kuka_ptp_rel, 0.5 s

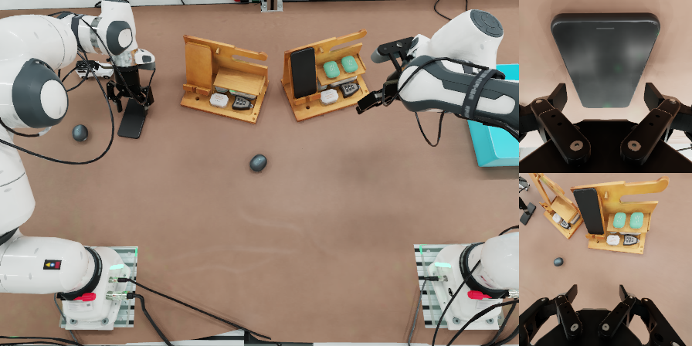R joints 3 -13 25 -145 31 142 -20, 416 -258 217, 8 32 -95, 41 -87 -26, 88. L joints -1 46 -5 -90 6 100 2, 520 484 21, -57 10 -81, -18 -98 0, 88. Camera -48 26 1045, 32 2 -95, -1 -100 -3

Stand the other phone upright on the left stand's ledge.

R: GRIP(88.2)
L: PTP_REL {A1 0.05, A2 0.11, A3 0.05, A4 -1.53, A5 0.07, A6 1.64, A7 -0.08}
L: GRIP(88.2)
